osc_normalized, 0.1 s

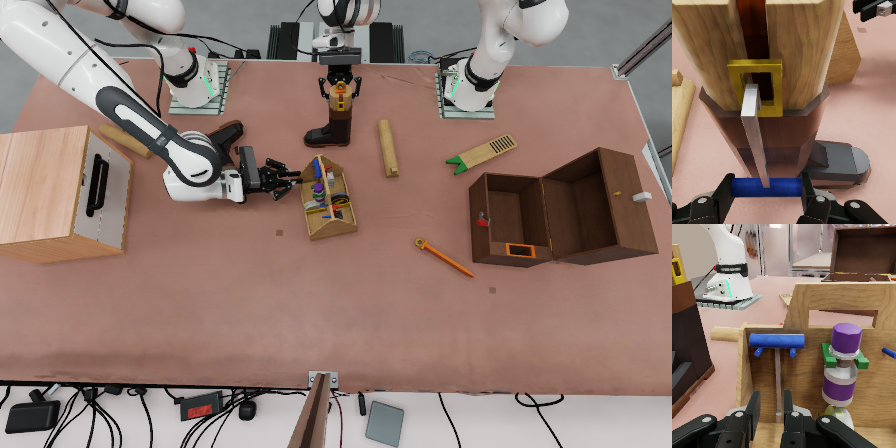R 408 -94 123, -28 90 -34, 96 29 -3, 24. L 138 35 115, 64 3 -76, 5 -100 0, 58. Camera 836 32 936, -32 -1 -95, -2 100 0

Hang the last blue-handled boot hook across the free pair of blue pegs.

[0.000, 0.000, 0.000, 0.000, 0.000, 0.000, 0.46, 0.000, 0.000, 0.000, 0.000, 0.000, 0.000, 0.61]
